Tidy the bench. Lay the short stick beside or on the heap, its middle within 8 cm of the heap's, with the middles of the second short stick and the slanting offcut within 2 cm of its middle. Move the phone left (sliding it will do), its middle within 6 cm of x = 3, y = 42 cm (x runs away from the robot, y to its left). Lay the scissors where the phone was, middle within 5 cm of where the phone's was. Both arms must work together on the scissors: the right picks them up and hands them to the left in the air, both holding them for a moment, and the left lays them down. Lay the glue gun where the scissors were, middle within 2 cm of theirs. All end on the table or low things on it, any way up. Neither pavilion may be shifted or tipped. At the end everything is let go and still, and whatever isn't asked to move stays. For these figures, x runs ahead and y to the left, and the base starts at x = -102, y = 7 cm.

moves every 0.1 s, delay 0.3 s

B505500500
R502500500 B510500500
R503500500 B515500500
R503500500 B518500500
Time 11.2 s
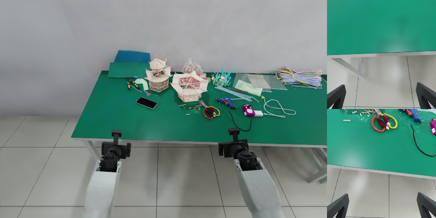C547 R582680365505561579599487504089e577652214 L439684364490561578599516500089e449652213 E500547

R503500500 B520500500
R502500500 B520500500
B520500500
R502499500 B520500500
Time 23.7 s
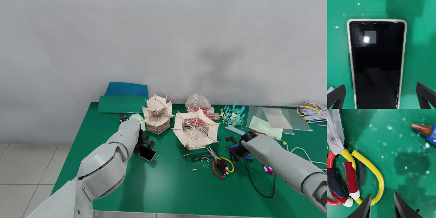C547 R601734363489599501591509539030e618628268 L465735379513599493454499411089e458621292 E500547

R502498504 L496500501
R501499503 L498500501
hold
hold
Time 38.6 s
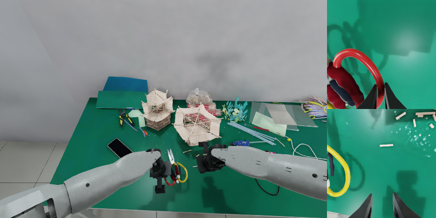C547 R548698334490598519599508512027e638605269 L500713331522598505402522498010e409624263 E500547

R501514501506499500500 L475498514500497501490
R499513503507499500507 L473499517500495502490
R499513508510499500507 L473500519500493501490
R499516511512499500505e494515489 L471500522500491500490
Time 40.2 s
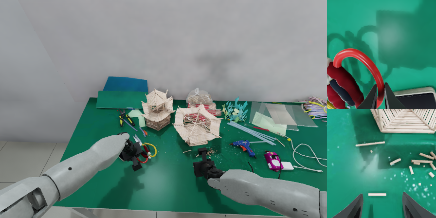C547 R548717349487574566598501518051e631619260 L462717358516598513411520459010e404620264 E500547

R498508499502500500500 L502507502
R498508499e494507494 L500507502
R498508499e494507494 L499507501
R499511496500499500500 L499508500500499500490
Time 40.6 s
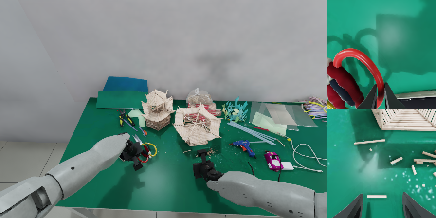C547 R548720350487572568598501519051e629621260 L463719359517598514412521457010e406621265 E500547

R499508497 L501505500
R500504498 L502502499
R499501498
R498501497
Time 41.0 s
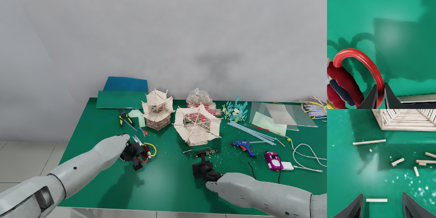C547 R548722351486571569598500519051e628623258 L462721360517598514413522457010e407621265 E500547

R498501497
R499501498
hold
hold
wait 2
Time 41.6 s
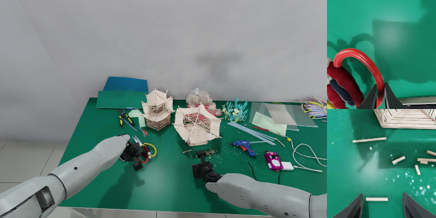C547 R548723350486571569598500519051e627624258 L462722360517598514413522456010e408622265 E500547

hold
R498501500 L500506500
R496502500 L500510500
R495502500 L501510499
R494502500 L501507499
R495503500500501499500 L500506500
R496504500 L501503500
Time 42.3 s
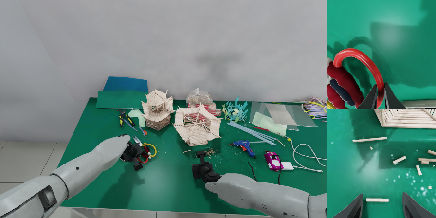C547 R547724350486571569598500519051e626624259 L462724360517598514413522456010e409622266 E500547

R497503499
R499503499
R501502500
R501503501
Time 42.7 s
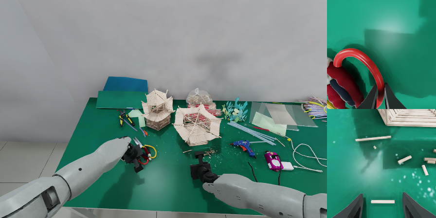C547 R545725350487571569598500519051e624625259 L462727360517598514413521456010e410623266 E500547

R499503500
R499503499
R500504498
R500504498
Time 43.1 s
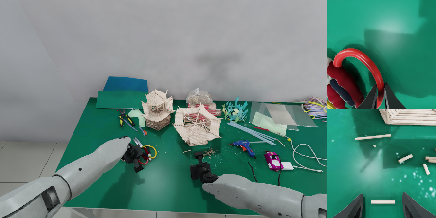C547 R546726351487570570598500518051e624626259 L462727360517598514413521456010e410623266 E500547

R501503498
R501504498
R501503498
R501503498
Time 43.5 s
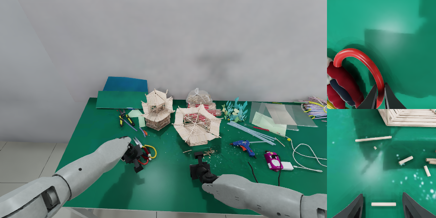C547 R545726351487570571598500518051e623626259 L462727360517598514413521456010e410623266 E500547

R502504498
R502504498
R501503498
R502503498
R502504497
R501504498
R501504497
R502504497
R502503498499500500471 L500499500500500500518
R502504498499500500471 L500498500500500500518
R505504498499501498482 L500498500500500500516
R506503498
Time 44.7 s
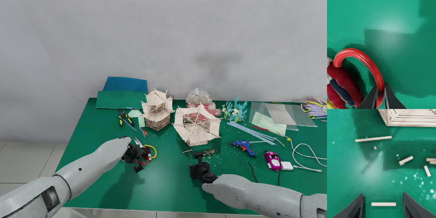C547 R545726351486570571598500519046e623626259 L462727360517598514413522456011e410623266 E500547

R507503499 L500487497
R507503499 L500474497
R511489501499499499500 L493459497
R515475504 L481452497
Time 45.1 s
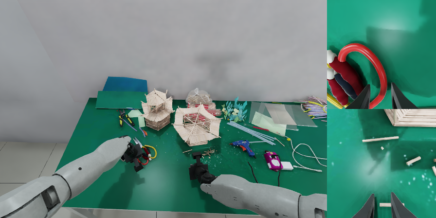C547 R542726351485569570598501520022e623626259 L462726360517598514413521456027e409623266 E500547

R527476514500497499500 L470461495
R528483521501495500500 L468474494
R525488524502495501500e512489499 L475485492
R520490519502496501500e509493498 L480489491
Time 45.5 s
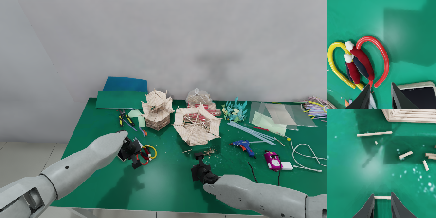C547 R547725349486572568598500521022e626624259 L461711359518597514412522457027e401618263 E500547

R512493513 L489494492
R506501504500497500500 L493494493
R503502503 L492495494
R501501505 L492495493
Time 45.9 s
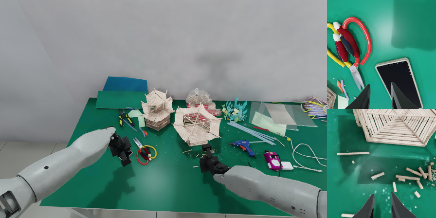C547 R557720358482570569597499526022e631620259 L450704358516597516413522456027e393613260 E500547

R500499505 L489496495
R499499505501498502500 L491496495
R498499505501498502500 L493496495
R500499505 L495496494
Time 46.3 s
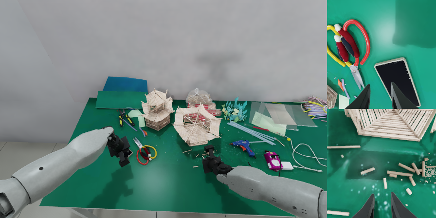C547 R560723358482571568596498527022e631620259 L448702357517597515413522457027e391612259 E500547

R498498504501498501500 L494497495
R496497503 L496499496
R496496502 L498500497
R495495503 L500501497
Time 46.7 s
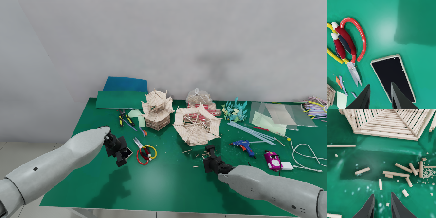C547 R562724359481571567596499528022e631620259 L446700356517597515413522456027e389610257 E500547

R495495502 L500501497
R495495502 L501500497
R497496502
R498497502
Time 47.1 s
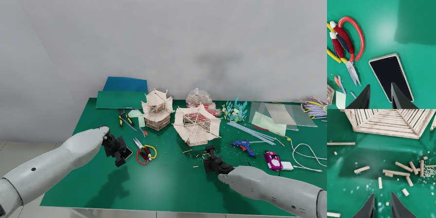C547 R562725359480571567596499529022e631620259 L445700356517597515413522456027e388610257 E500547

R498498501
R499498500
hold
hold
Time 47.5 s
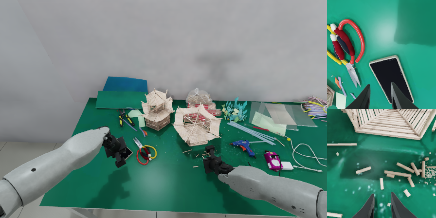C547 R561725359480571567596499529022e631620259 L445700355517597515413522456027e388610257 E500547

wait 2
R493489496499502500508
R485478491499503500508
R475482485500505501525
R474492485500505500522
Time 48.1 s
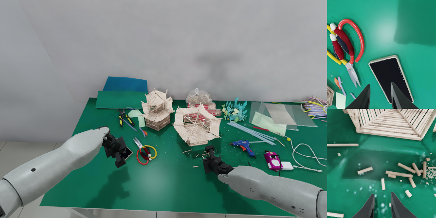C547 R560724358480571567596499529023e631620259 L445700355517597515413522456027e388610257 E500547

R477500484499505500513
R478502484499504501500
R482502486499503501500
R489505491500502500505
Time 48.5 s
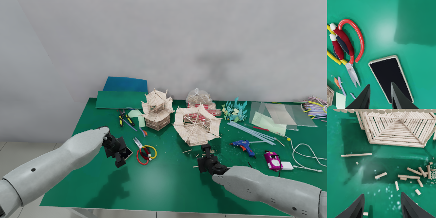C547 R553717356485570570597498523048e631620259 L445700355517597515413522456027e388610257 E500547

R494507496500501500505e493509494
R497508497e493508494
R499510496
R498511494499501500500
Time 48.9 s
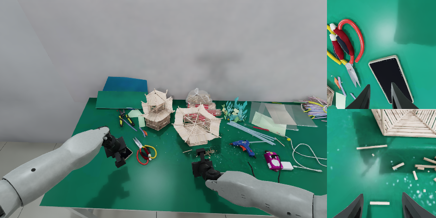C547 R547718351486570570598499520051e628623258 L445700355517597515413522456027e388610257 E500547

R497510495
R496508496
R498505497
R500502498
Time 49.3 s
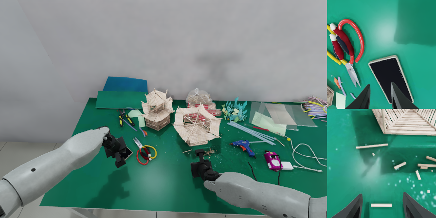C547 R546721351487570570598500518053e626626257 L445700355517597515413522456027e388610257 E500547

hold
R501501499
R501501499
hold
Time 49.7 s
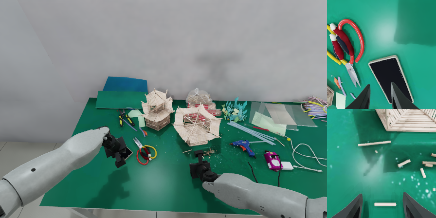C547 R545722351487570570598500518053e625627256 L445700355517597515413522456027e388610257 E500547

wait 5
R501502498
R502505497
R502507496
R502507495
R501504497
R500502499
R500501501
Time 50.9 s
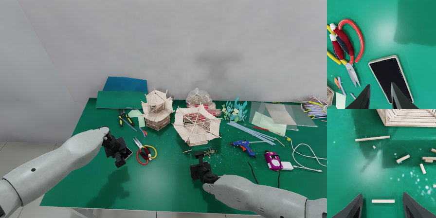C547 R546725350488571570598499518053e624627256 L445700355517597515413522456027e388610257 E500547

R499502501
R499502500
R499503499
R500504499
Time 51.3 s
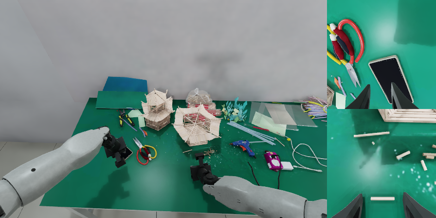C547 R546726349488571570598499518053e624628255 L445700355517597515413522456027e388610257 E500547

R500503499
R500503499
R501503498
R501503498
